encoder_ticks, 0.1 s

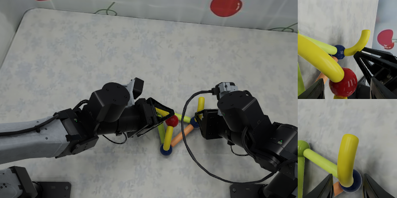R joints 43 54 22 -18 6 36, 204 -143 70, 55 36 -75, 18 -93 -31, 35. L joints -54 84 31 22 16 -77, 190 -32 97, 26 -83 -50, 9 -49 87, 51. Camera -20 -1 678, 41 1 -91, 1 -100 -1
2541,2663,2304,1846,2121,2459,35,1430,3002,2396,2301,2230,1171,51

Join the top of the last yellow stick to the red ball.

2536,2686,2294,1901,2126,2466,33,1432,3030,2416,2286,2277,1165,51
